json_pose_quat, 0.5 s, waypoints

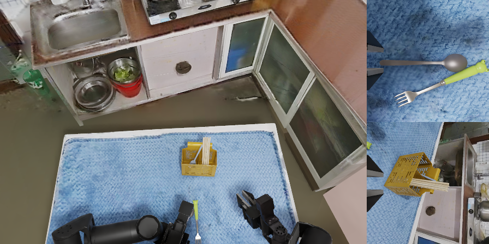R 359 -187 236, 75 43 -50, 49 -87 0, 18. L 226 45 71, 7 -2 -100, -31 -95 0, 23. Camera 67 10 1285, 50 2 -87, 3 -100 -1
{"right": {"position": [0.359, -0.187, 0.236], "rotation": [0.130, -0.837, -0.221, -0.483], "gripper": 0.018}, "left": {"position": [0.226, 0.045, 0.071], "rotation": [0.006, 0.987, -0.159, 0.039], "gripper": 0.023}}

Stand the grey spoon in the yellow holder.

{"left": {"position": [0.233, 0.039, 0.013], "rotation": [-0.003, 0.988, -0.157, 0.001], "gripper": 0.024}}
